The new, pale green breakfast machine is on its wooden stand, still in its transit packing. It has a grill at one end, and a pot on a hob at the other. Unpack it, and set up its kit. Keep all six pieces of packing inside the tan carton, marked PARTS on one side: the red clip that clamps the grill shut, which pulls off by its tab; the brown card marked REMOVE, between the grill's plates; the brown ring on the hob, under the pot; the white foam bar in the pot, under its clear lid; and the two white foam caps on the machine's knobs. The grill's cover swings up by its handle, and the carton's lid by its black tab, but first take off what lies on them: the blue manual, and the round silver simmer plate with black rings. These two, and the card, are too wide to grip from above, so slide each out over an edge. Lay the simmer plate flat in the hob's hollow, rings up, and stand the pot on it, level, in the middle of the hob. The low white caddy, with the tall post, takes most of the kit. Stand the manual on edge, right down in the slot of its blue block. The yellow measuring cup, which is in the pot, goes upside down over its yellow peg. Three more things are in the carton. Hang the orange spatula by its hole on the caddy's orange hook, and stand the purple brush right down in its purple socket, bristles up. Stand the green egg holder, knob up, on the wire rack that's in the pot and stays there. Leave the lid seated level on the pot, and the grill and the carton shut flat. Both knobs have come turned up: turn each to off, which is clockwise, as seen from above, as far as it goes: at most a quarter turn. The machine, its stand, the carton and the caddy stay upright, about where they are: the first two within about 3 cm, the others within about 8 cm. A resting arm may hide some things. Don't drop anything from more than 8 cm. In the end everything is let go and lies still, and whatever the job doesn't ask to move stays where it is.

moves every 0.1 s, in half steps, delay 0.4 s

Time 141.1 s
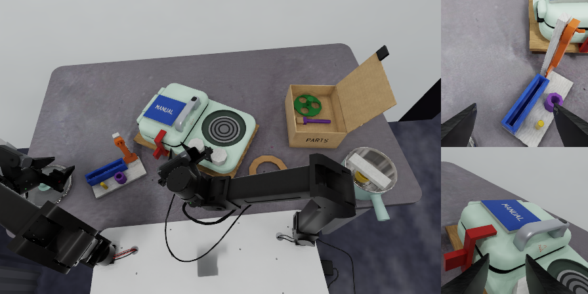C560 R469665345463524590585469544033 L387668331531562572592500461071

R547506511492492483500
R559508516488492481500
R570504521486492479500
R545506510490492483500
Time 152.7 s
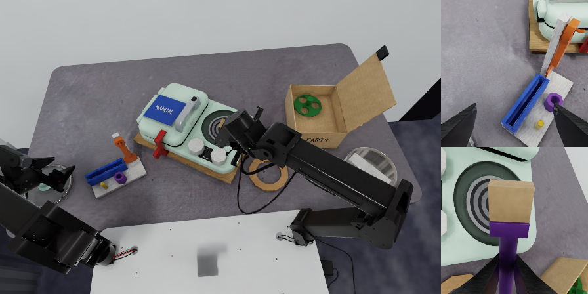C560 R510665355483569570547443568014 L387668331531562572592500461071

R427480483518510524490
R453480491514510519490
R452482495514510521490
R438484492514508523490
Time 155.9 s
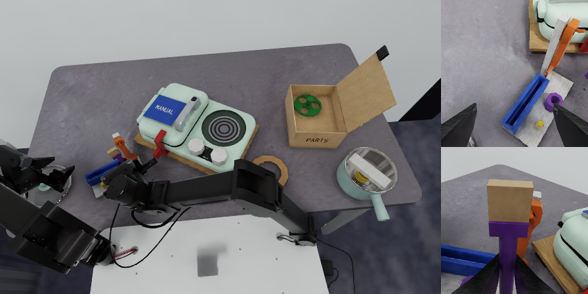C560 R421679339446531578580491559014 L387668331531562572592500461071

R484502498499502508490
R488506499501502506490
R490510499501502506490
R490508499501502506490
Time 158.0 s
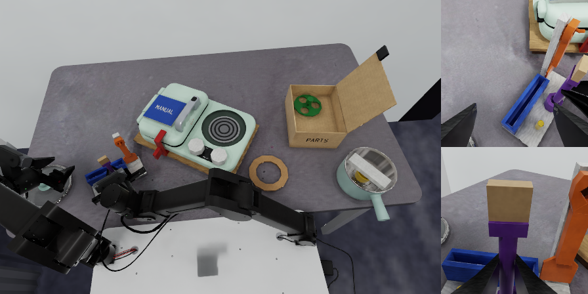C560 R411690338442526577580501560014 L387668331531562572592500461071

R502530504
R502540500
R502550502
R500548500497498492490
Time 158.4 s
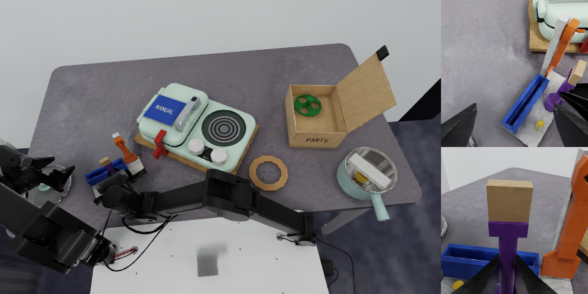C560 R411692338443524578581502559014 L387668331531562572592500461071

R502546500497496488490
R502546498497494486519
R504546498497494486519
R504542498497496488513
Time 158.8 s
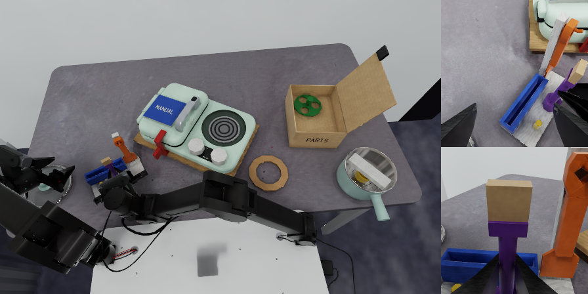C560 R411692339443520580582505557014 L387668331531562572592500461071

R502508500
R511496487
R518494478
R520488476
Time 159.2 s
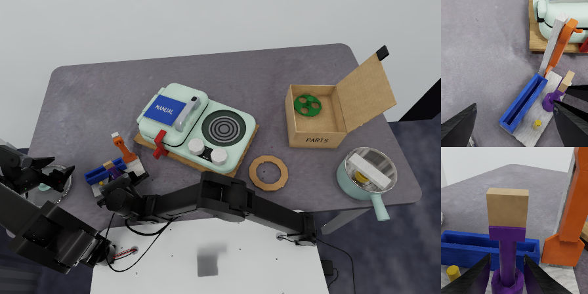C560 R411698338442526578580501559031 L387668331531562572592500461071

R516484479
R515488487
R515490489
R513490489
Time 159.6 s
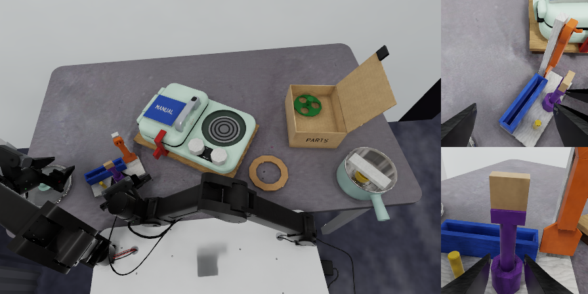C560 R413699335442527577580500560031 L387668331531562572592500461071

R511488491
R511488491
R511490493
R508492497
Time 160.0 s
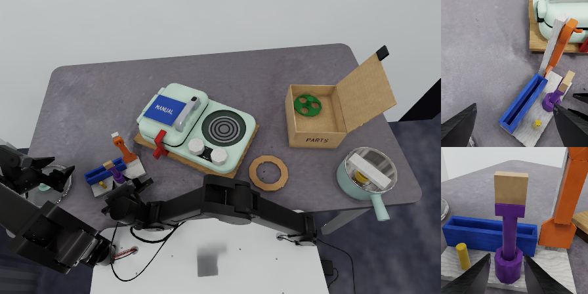C560 R416698332442526577580500560031 L387668331531562572592500461071

R506494501
R504492502
R504492502
R504492502
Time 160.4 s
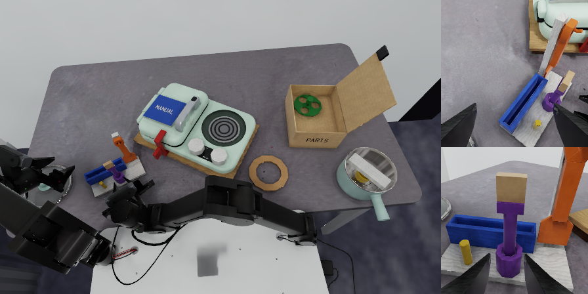C560 R417697330442526577580500560031 L387668331531562572592500461071

R504492502
R504492502
R504492502
R502496502
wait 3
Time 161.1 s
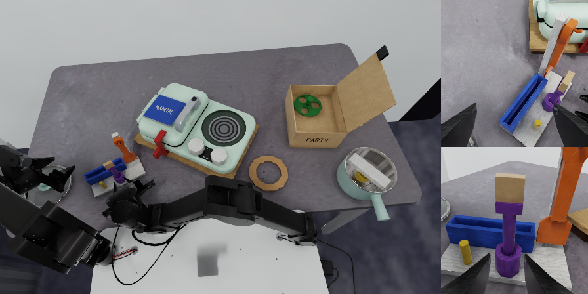C560 R417696330442526578580501559031 L387668331531562572592500461071

R530492505497502490500
R557482511494504481500
R571476515492506477500
R547488513496504484500
R549496509496504482500
R563492510494504477500
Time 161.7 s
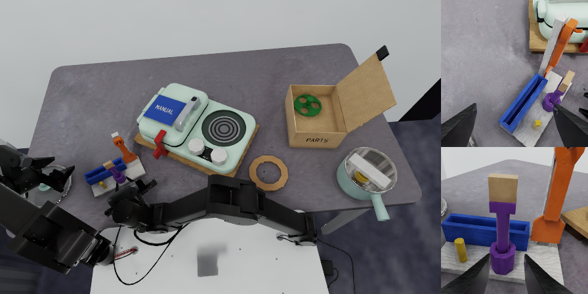C560 R424693332446531578581497558031 L387668331531562572592500461071

R573480515492506477500
R547486511495504485500
R549494509496504484505
R561490510494504479505
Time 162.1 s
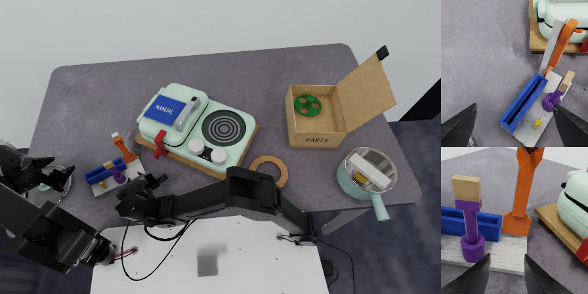C560 R433691333451538578582490556031 L387668331531562572592500461071

R573478513492506477500
R549488509494504483500
R552494507494504481500
R562490508492504479500
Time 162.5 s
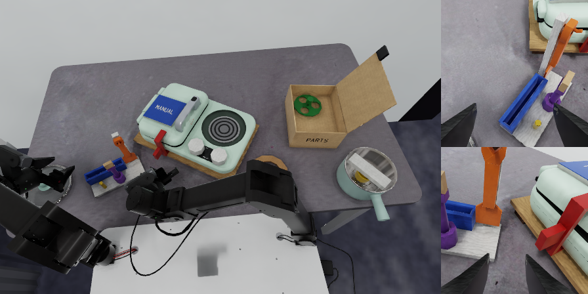C560 R444687336458545579583482554035 L387668331531562572592500461071

R575478513492506477500
R551488509496504484500
R552492507494504483500
R562486508492504479500
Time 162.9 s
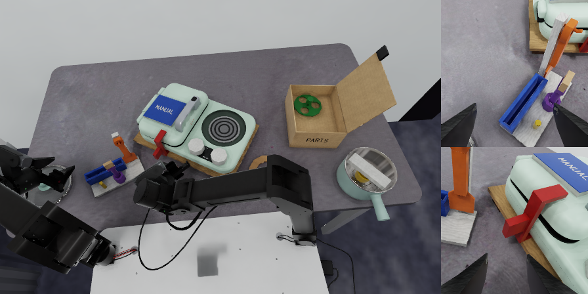C560 R456682338468553578582474551036 L387668331531562572592500461071

R575476513492506477500
R552484507496504484500
R552488505493504485505
R562484508492504483505
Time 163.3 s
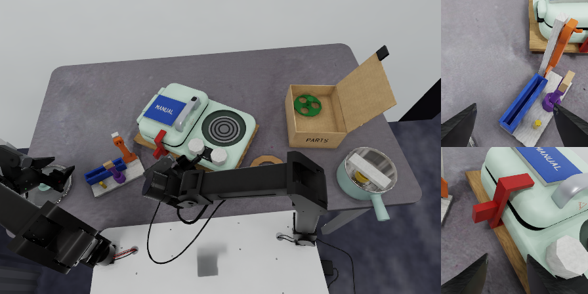C560 R467679340477559578580466550036 L387668331531562572592500461071

R575476511492506479500
R552484507495504485500
R552488505493502485500
R564486506492502483500
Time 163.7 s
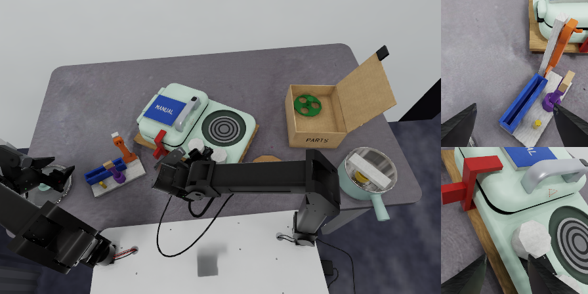C560 R476676342484563576578461549040 L387668331531562572592500461071

R580484508490504479500
R554492503493502485500
R554496501491502487500
R566494500489502487500
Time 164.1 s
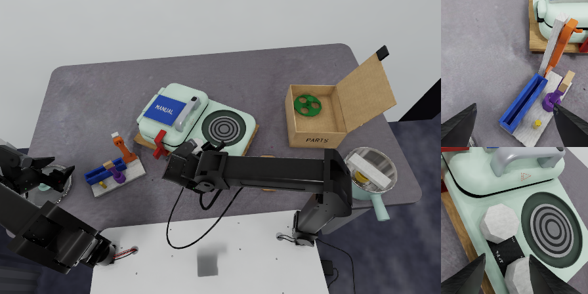C560 R488672344494567574576455547040 L387668331531562572592500461071

R580490504487502485500
R554494501491500487500
R554500499491500489505
R567502496489500489505
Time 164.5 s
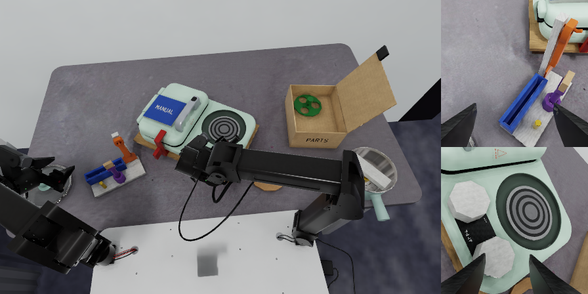C560 R498670345500570571574452547040 L387668331531562572592500461071

R581496498487502489500
R553498497491500493500
R553504497489498493500
R565506496486498495500
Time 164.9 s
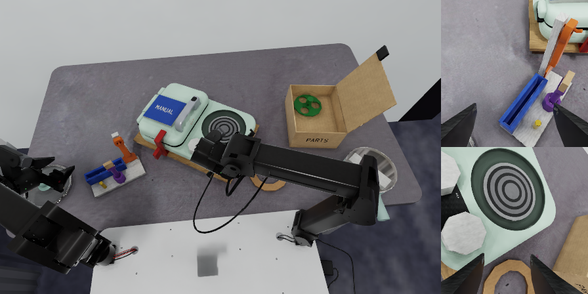C560 R510669346506574567572450549044 L387668331531562572592500461071

R579504495484500494500
R551504493488498495500
R549508493488496497500
R561512492486498499500
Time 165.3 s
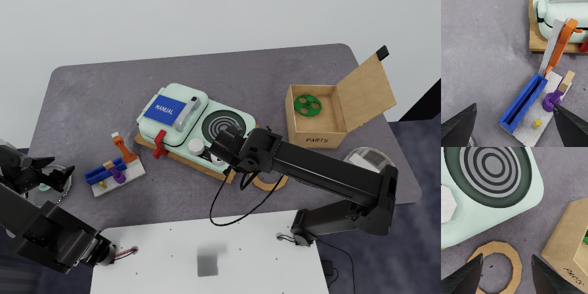C560 R522669346509578562571451551044 L387668331531562572592500461071

R573510491484498500500
R547508492488496499500
R545510490488494501500
R559514490484496502500
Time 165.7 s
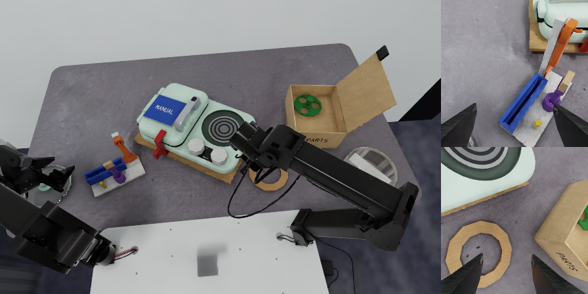C560 R536670346511582556571454553044 L387668331531562572592500461071

R569514489484498502500
R543510490488494501500
R543510490488492503505
R555514489485494505505
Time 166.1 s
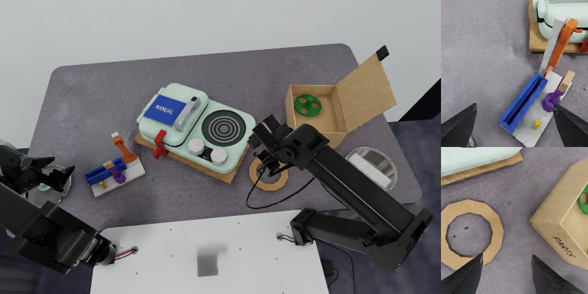C560 R547672345511587549573459555044 L387668331531562572592500461071

R565514488484496504500
R539510492488492503500
R539510492489492505500
R553512491487494505500
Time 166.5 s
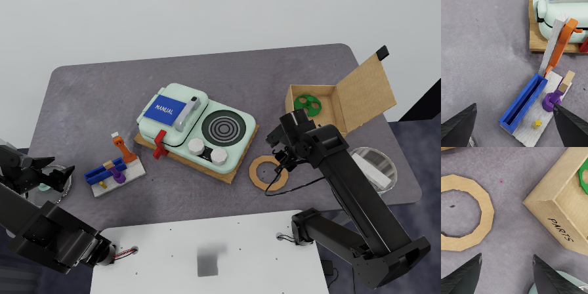C560 R558674344511590543574464557049 L387668331531562572592500461071

R563514488485494505500
R537508491489492505500
R537506493491492505500
R551508493489494507500
